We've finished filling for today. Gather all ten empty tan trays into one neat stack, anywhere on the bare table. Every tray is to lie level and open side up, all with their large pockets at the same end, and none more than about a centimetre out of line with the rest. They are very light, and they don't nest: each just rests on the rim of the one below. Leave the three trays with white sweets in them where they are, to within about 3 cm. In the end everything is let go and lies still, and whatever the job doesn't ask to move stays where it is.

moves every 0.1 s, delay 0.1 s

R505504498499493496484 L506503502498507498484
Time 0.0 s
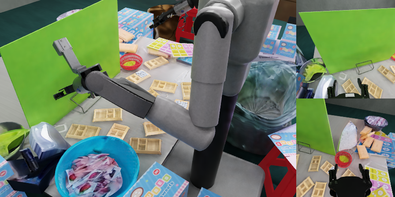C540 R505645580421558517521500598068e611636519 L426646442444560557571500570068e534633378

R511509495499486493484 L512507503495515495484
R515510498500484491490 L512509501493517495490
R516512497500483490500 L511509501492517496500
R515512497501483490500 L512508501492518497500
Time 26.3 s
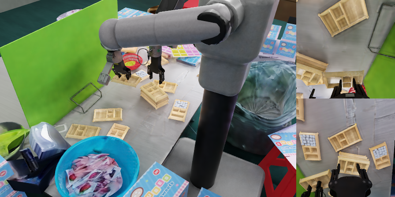C540 R510689517499600499576500435054e550567557 L474687519515594531410500544035e477585433

R509504518501491499500e512502509 L526490489499512500490
R509506517501491500500e513507511 L527492489499512500490
R510511514499490500500 L531494486500514500490
R511511513500491499500 L528496487500512500490e497484499
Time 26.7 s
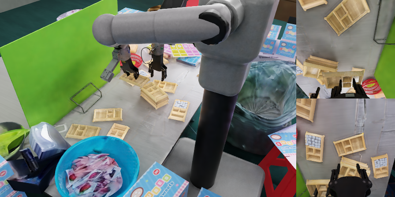C540 R514692523500600500585500448054e553567560 L486684515521594528420500560035e475580430

R508512515501491499500e509509506 L528499487499512500490e498484503
R506513514500490500500e511513508 L527500487499513501490
R508514509499493500500 L527501489499512500490
R506509505500496499500 L516501493500507500490
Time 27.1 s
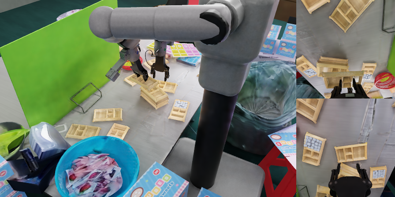C540 R515696528499600500591501458054e555569561 L496684511524594524429500571035e474577430

R505508504500496499500 L513502494500506500490
R502509504500495500500e505510503 L513504494500506500490e502491508
R504510504500495500500e506511503 L512505493499506500490e502490509
R503508501499497500500 L509504494499506501490
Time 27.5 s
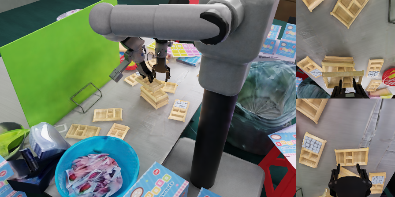C540 R516699530499600500594501465054e555571561 L501685509527594523435500576035e474575432

R502506501500497499500 L508503495499504501490
R503506502 L508503496499503500490
R502505501500498500500 L506502496500503500490
R502505501500497500500 L506503496500503500490
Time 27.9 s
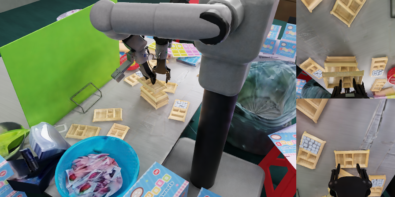C540 R517701531500600500595500468054e555572561 L504685508527594521439500579035e475574434

R502505502 L507503496499503500490e502495505
R503505501500498500500 L505503496499503500490e502495506
R502503500 L502501498
R502501500
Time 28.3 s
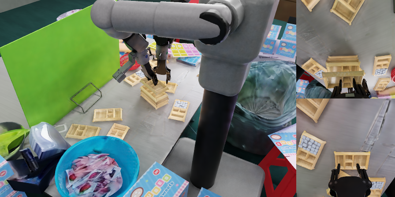C540 R517702531500600500595500470054e555572561 L506686507528594520441501581035e475574435

hold
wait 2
R501508500 L500507499
R501514500 L501514499
R502515499 L501515499
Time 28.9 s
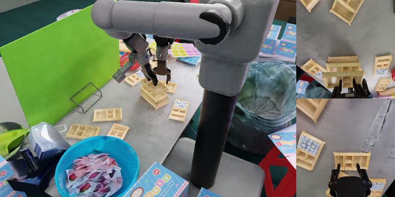C540 R517705531500600500595500470054e555574561 L506689507528594520442501581035e476575435

R502512499 L501513499
R501509500 L500509500
R500506500 L500506499
R500504500500500500469 L499503500500500501515
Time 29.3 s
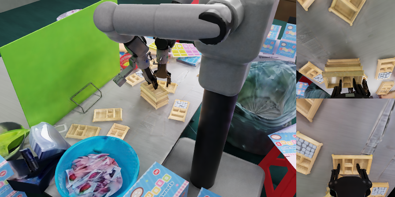C540 R518708531500600500595500470054e554576560 L506692507528594520442501581035e476577436

R500502499500500500469 L499502500500500501515
R500500500500500500481 L500500500500500500511
R500499500500500500490 L500497499
R500487500500500500490 L500487500
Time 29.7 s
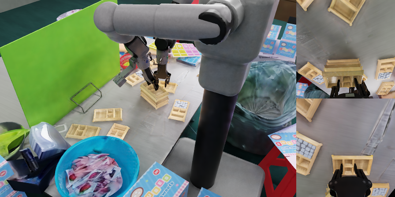C540 R518707531500600500596500470035e555575560 L506691507528594519442500581048e476576436

R499475500500500500490 L499477500
R498467501500503500490 L491480496500495501506
R499464502500506500490 L483488491499491503506
R497462500500507501490 L479494488498489503500
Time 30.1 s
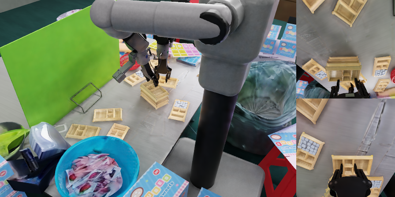C540 R519695531501600500594499465035e558568563 L502685504524595520435500576053e474572432

R496461499500507501490 L480495489498489502500
R496461499500506501490 L479497488498489502500
R495476500500503502490 L487498493499494502500
R495476498499504501490e513493506 L487499493498494502500
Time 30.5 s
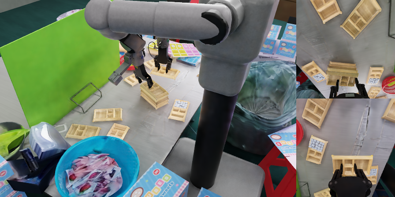C540 R518684531500600501591500459035e562561565 L496684501519596520427500569054e472571427

R497469496499506500490e515491506 L483500490498491502500
R494462496500507502490 L479500488498489502500
R496476497500504501490 L488500492498493501500
R494477495500503501490 L488501493498494501500
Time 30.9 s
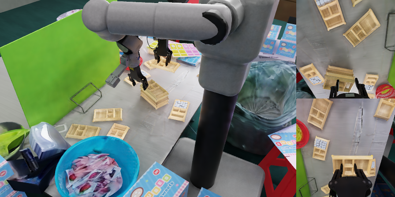C540 R518672530501600501587499451035e567557567 L489685496514597519419500559054e471571423

R495470493500506501490 L483502490498491502500
R493463491500506501490 L478503487497489502500
R491464488500506501490 L479504487497489501500
R488465485500506502490 L479504488497489502500
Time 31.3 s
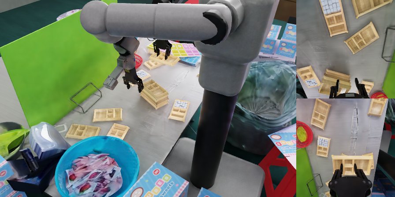C540 R516660527502600500583499444035e568553566 L482686492510598516413500548054e471571421

R488467483500506502490e494481492 L479505487497489502500
R485480476499506501490e483488489 L479506487497488501500
R481491473501506501490 L477508486496487501500
R484498472500506501490 L480507488497489501500
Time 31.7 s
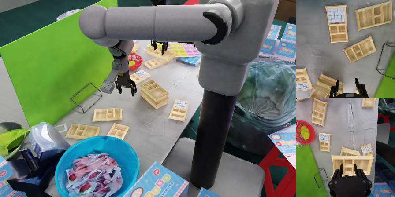C540 R511651518500600501576500435035e563550563 L474688487505599512406500533054e470573418

R489514475499505500490e476509488 L482508489497490501500
R491526481500505500490e475510486 L482510488497489501500
R494532484501506499490 L481510488497489501500
R496534488500506499490 L482512488496489501500
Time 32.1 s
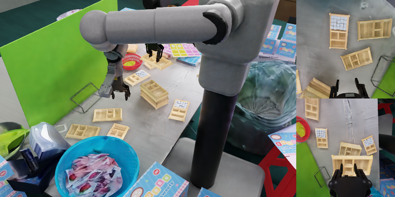C540 R506659510499600500570501429035e554555559 L466692482502600509402500519054e470576417

R498537492500506499490e481511487 L482513489496489501500
R501535494500506499490e482505486 L485513490497490500500
R500522499501503499490 L491508494498493500500
R501518500500503499490 L493508496498495500500
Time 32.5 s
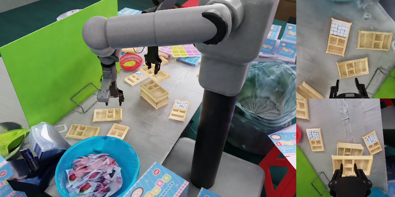C540 R505671507500600500565500424035e548559555 L460696478500600504400500506054e471580417

R501518500500504500490e492504493 L494509497498495500500
R503518500500503499490e492503493 L495509496498495500500
R501514501501502500490 L496508497499496500500
R500512500 L497506498499496500500
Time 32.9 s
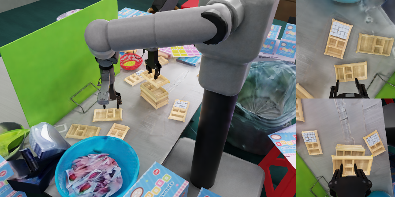C540 R505678507499600500561501421035e545561553 L458699477500600502400500500054e472582418

R502510499 L497505498499497500500e501499506
R500508500500501499490 L498504499499498499500e501497507
R500508500 L495503497499498500500
R501508500500502500490 L496503498
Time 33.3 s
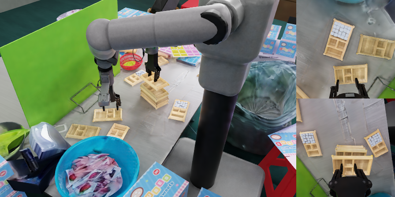C540 R505681507500600500560500420035e544563552 L457701476500600501400500496054e472582420

R502508499 L498504498499498500500
R501506499 L499503498
R501503500 L500502499
hold
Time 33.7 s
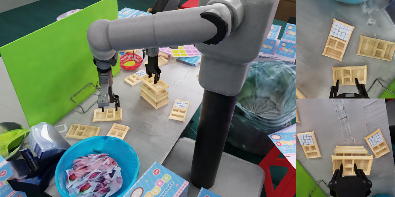C540 R506683507500600500559500419035e544565552 L456702476500600500400500494054e472583420

hold
hold
R500507500 L500507499
R500513500500501500490 L500514500
R501514499 L501515499
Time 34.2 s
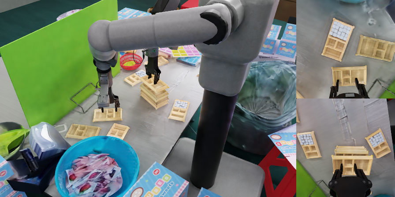C540 R505685507500600500559500419035e544566552 L456704476500600500400500494054e473584421

R501512499 L501512499
R501508500 L501508499
R501506500 L501506499
R500503500500500499515 L500503500500499500470
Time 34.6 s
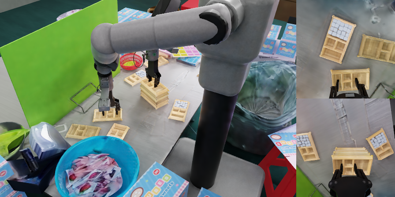C540 R506689507500600500558501419035e543569551 L456708476500600500400500494054e474587422

R500502499500500499515e502506502 L500502500500499500470
R500499499500500500511e504505504 L500500500500500500481
R500496498 L500498500500500500490
R500485499 L500486500500500500490
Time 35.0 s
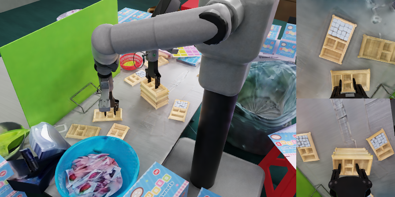C540 R506689507500600500559500419049e544569552 L457708476500600500400500494035e473586422

R499476499 L500475500500500500490
R496480508499500501506 L500476503501494501490
R496489515499500502506 L502482504501489501490
R499494524 L508484506501485499490e498495492
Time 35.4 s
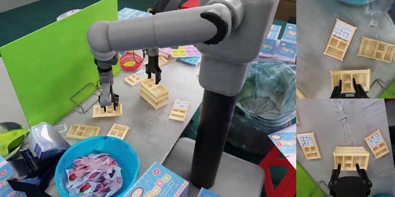C540 R506682511499600499559500419054e548565555 L458699476500600500402500482035e472583418

R501495528499501501500 L511483507500482499490e498495493
R500496531 L510482508500481501490
R500497531499501502500 L511483509501481500490
R499499530 L514485508501482499490
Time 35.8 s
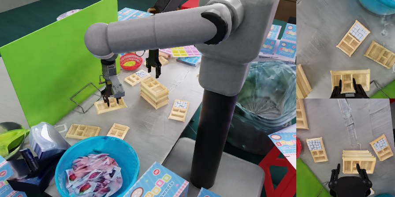C540 R506682522498600498559500419054e554563560 L463692479500600500411500455035e471582416

R500500531 L514486510501481500490e498492499
R499500531499502501500e519502512 L515487510500481500490e498491502
R500500532499502502500e522505514 L513487509499482501490
R501502529 L515488511500482501490
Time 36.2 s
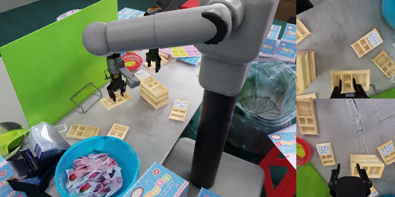C540 R506682535496600497558500419054e560563564 L469688483500600499428500431035e471581415

R500503528499501501500 L516488512501482500490
R500503531499501502500e517506509 L517489512501482500490
R500503532e520509510 L517490512501481500490
R501505529499503501500 L519492512500481500490
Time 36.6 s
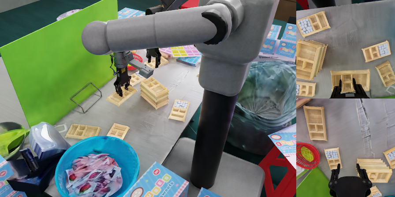C540 R507683546494600496558500419054e565564567 L474684487500600500448500415035e471581416

R500505528499502502500 L519493512500482500490
R501505529 L520493513501482500490
R502506530499501501500e513510505 L520493512501481499490
R500506530e514513505 L520494512500482499490e501493513
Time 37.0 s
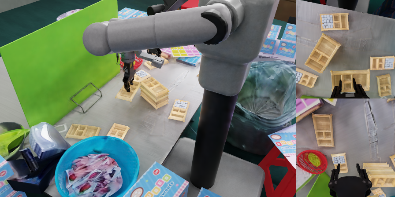C540 R506685557492600495558501419054e570566569 L482681492500600500474500403035e472582418

R501508528498503501500 L519495513500482500490e501491516
R500509528 L516494512500482501490
R501509530499501502500 L519496511500482500490
R503511529e506513501 L520496512500481500490
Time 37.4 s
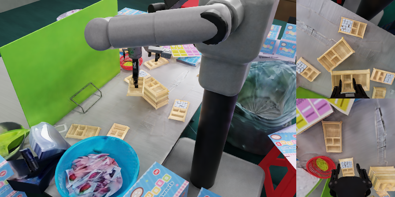C540 R506688568489599493557500418054e573570570 L489679497499600500503500400035e472581423

R503512529e505515501 L522497513500481499490e504498516
R501513525499502501500 L521498513501482499490e504497517
R501514525499502502500 L517498512500482501490
R501509515 L511499506500490500490
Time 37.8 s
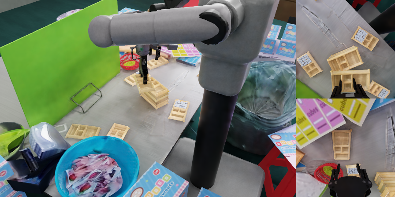C540 R507693579488599492556500417054e573575570 L496679501499600500532500405035e474582428

R500509513 L512500507501492500490
R498510513499500501500 L511500508500488500490
R500510514 L515500508500489499490e505502511
R501506508 L508500506501493500490e502498508
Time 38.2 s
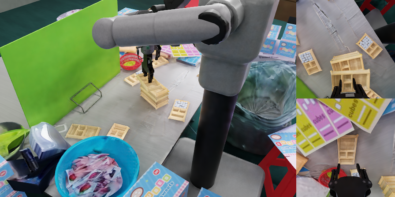C540 R507697585487599492555500417054e572578569 L502679504501600500545500411035e476584431

R499506505 L503500503500495501490
R499507505 L505501503500494500490
R499507505 L506501504500495500490
R499505504499500501500 L506501504500495500490
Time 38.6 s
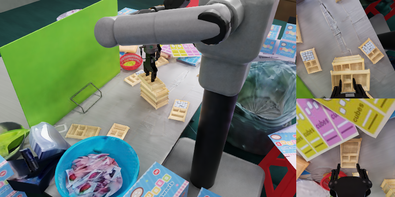C540 R508700588487599492556500417054e570581568 L503679505499600500553500415035e477585434

R499505503 L505501504500495500490
R500505504 L505501503500495499490
R499505503 L505501504501496499490
R498504502 L504500503501497500490
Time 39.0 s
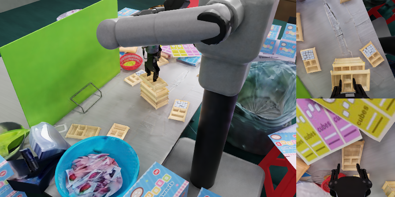C540 R508702590486599491556500417054e569582567 L505680507500600500557500418035e478587435

R498502500 L502500501
hold
R499499499
R499499498
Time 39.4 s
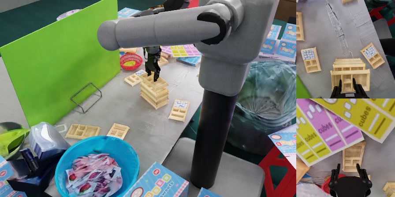C540 R508702590486599491556500417054e569583567 L505680507499600500558501419035e478588435

R498499498
R498499499
R498499500
R498499500
R498499500
R498499499
R498499498
R498499498
R498499499
R498499499
R498499499
R498505499499501501500 L501506501
R497511499 L502512501
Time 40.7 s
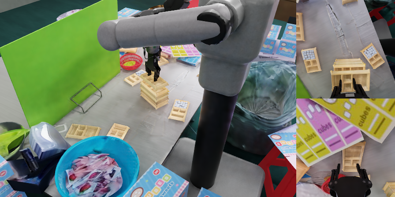C540 R507703590486599491555500417054e568584566 L506680507499600501559501419035e478588435

R499513499 L502513500
R499511498 L501512499
R499508498 L499509499
R499505498 L499507499
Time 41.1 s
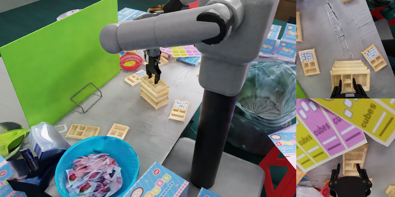C540 R508708590486599491555500417054e567588565 L506685507500600501559501419035e479591435

R499502498499500500468 L499504500499500500515
R499501498499501500468 L500502500499500500515
R498499499500501500480 L500499499500500500511
R498498499500500500490 L499497499
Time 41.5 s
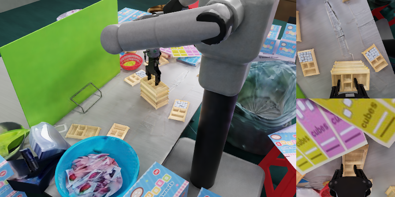C540 R508708590486599491555500416033e567587565 L506685507500600500559500419048e480591435

R498486499500500501490 L499487499
R498475500500500501490 L498476500
R498471496500506501490 L488481493500498500506
R498474489500511500490 L477490486500495501506
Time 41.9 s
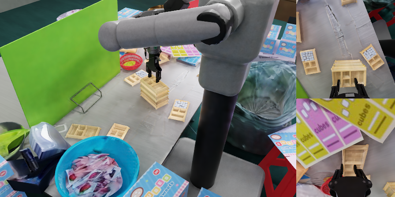C540 R508701589486599492552500414033e570583567 L506679507500600501559500419050e478588433

R497475481499513501490 L470496479499492501500
R495475478499514502490 L470497478500492500500
R496479480499512501490 L473498481500493500500
R496480479500511501490 L474499482500493500500
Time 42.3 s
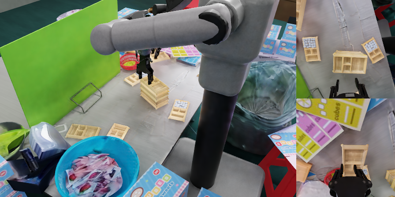C540 R508693581485599494534499406033e577577571 L494678498500600500568500426054e474586424

R497480476500513501490 L472500480500493500500
R497483476499512501490 L473500481500494500500
R497485476499512501490 L474501481500493500500
R499486473499513501490 L472502480500492501500
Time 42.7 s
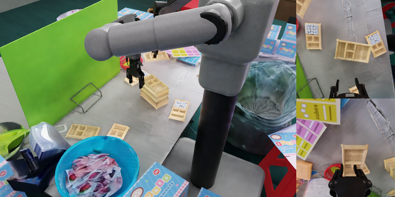C540 R507686573484599498515500401033e583576572 L484678491500600500574500433054e472585415

R500489474499511501490 L474503481500493501500
R500490474499512500490 L475504481500494500500
R500489471499514500490 L472504479500493500500
R499490473500511501490 L473504481500493500500
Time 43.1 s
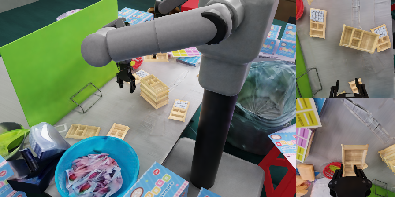C540 R508681561483599501493500400033e586577572 L472680482500600500581500441054e471585406

R500492473500511501490 L474505481500493500500
R500492471499513500490 L472507479500492500500
R499492473499511500490 L474506480500493500500
R498493473500511500490 L475507481500493500500
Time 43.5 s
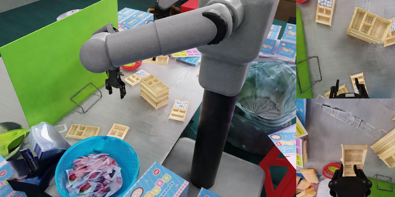C540 R508679552483599504477500403033e586579572 L463682475500600500585500448054e472585400

R499493470500513500490 L472508480500492500500
R499494471499510501490 L474507480499493500500
R499494471499510501490 L474508480499493500500
R500494470500513500490 L473510479500492500500
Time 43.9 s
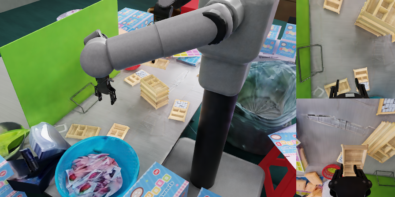C540 R508677541484598507459500409033e582580571 L453684468500600500590500456054e472585396

R500495471499511500490 L475510480500493500500
R499496471499511500490 L476511481500493500500
R500496469500513500490 L474512480500492500500
R499497470499510500490 L476512480499493500500
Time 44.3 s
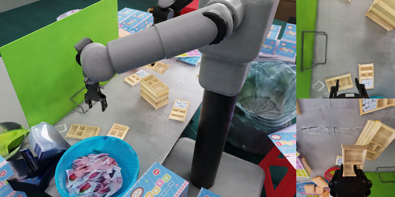C540 R508675529486598511440500420033e575582569 L442689460500600500594500467054e473587394

R500498470499511500490e477497493 L477514481499493500500
R500498471500512500490e474494492 L477516482500493500500
R499497474500509500490 L479515484500494500500e504512500
R499498484500505500490 L488509490500496500500
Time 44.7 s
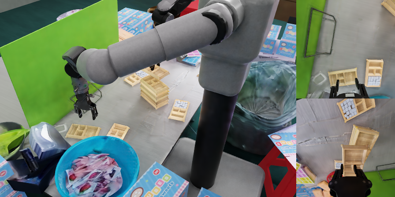C540 R508674519488598512428500430033e568582566 L433695453500600500597500475054e474590394

R500500487500505500490 L493509494500496500500
R500501486500506500490e482488494 L492510494500497500500
R500501485499505500490e480484493 L492510493500497500500
R497499492501503501490 L493509494
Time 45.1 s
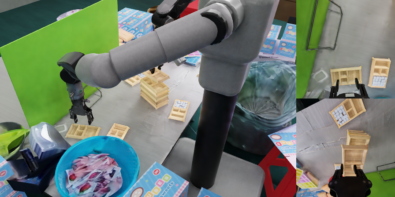C540 R509675514489599513423500436033e563581564 L430698451500600500598500479054e475592394

R498499493500503501490 L495507496500498500500
R500500492500503500490e488489495 L495506497
R501500492e486485494 L496505497500498500500
R497498496501501501490 L496505497
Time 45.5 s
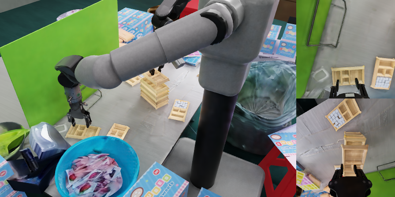C540 R508675511489599514420500440033e558577562 L428701449500600500598500482054e475594396

R498499495500503500490 L496505497
R499500494e490490494 L496504498500499500500
R499500496e492490496 L498502499
R497498502
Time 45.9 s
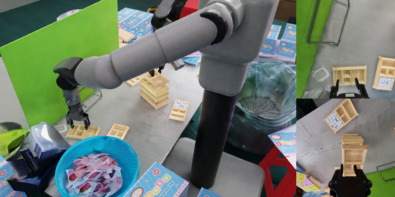C540 R509675509490599513419500441033e555575561 L427702448500600500599500483054e475594396

R498499501
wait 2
R499506499 L500507500
R500512499 L499513499
R502514499 L501514499
